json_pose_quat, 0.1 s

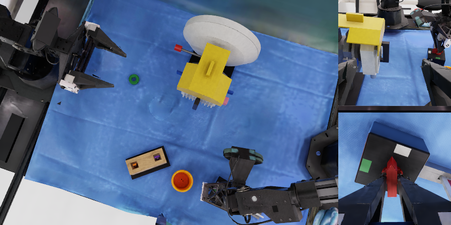R -188 -160 64, 1 0 -100, 14 -99 0, 10. L -5 188 283, -1 -99 -10, -100 1 1, 69. Camera -185 8 911, 19 6 -98, 31 -95 0
{"right": {"position": [-0.188, -0.160, 0.064], "rotation": [0.001, -0.998, -0.070, -0.003], "gripper": 0.010}, "left": {"position": [-0.005, 0.188, 0.283], "rotation": [0.479, 0.527, -0.523, 0.469], "gripper": 0.069}}

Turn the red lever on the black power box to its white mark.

{"right": {"position": [-0.188, -0.159, 0.064], "rotation": [0.002, -0.995, 0.097, 0.001], "gripper": 0.000}, "left": {"position": [-0.004, 0.188, 0.283]}}
